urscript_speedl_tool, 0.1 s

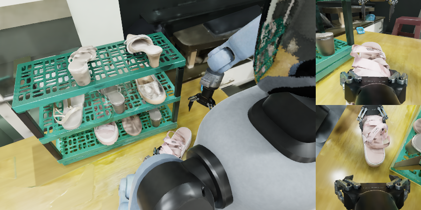R 195 725 556, -16 96 -21, -78 1 63, 102. L 71 824 425, 54 45 71, 80 0 -60, 89. Camera 887, 0 75 66, 100 0 0

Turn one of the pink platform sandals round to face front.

speedl(in_tool([0.000, 0.000, 0.000, 0.00, 0.00, 0.00]), a=5) # right
rq_move(1) # right
speedl(in_tool([-0.018, -0.052, -0.100, 0.23, 0.05, -0.11]), a=5) # left
rq_move(134) # left
